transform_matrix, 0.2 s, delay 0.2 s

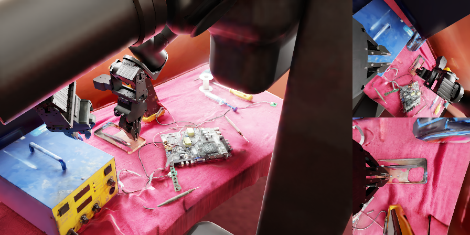R 382 -49 25, 0 -1 -100, 1 -100 1, 5. L 318 169 200, 32 -39 -86, -76 -65 1, 20. Camera -231 518 677, 50 -64 -58, -79 -62 0
right matrix: 1.000 0.008 0.003 0.382 0.008 -1.000 -0.006 -0.049 0.003 0.006 -1.000 0.025; gripper: 0.005
left matrix: 0.560 -0.764 0.322 0.318 -0.656 -0.646 -0.391 0.169 0.506 0.007 -0.862 0.200; gripper: 0.020

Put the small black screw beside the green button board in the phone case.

right matrix: 1.000 0.012 -0.002 0.379 0.012 -1.000 -0.004 -0.047 -0.002 0.004 -1.000 0.021; gripper: 0.000
